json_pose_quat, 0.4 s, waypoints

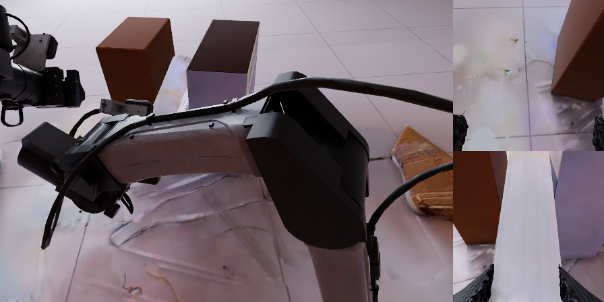R 367 12 201, 83 -42 -37, -46 -89 -3, 41. L 518 164 245, 71 -21 -67, -28 -96 1, 90. Camera -99 -4 585, 71 -20 -67, -29 -96 -2
{"right": {"position": [0.367, 0.012, 0.201], "rotation": [0.123, 0.803, -0.204, 0.546], "gripper": 0.041}, "left": {"position": [0.518, 0.164, 0.245], "rotation": [0.063, 0.904, -0.125, 0.404], "gripper": 0.090}}

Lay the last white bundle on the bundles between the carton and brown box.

{"right": {"position": [0.437, -0.007, 0.198], "rotation": [0.117, 0.838, -0.207, 0.491], "gripper": 0.000}, "left": {"position": [0.511, 0.171, 0.232], "rotation": [0.057, 0.915, -0.127, 0.379]}}
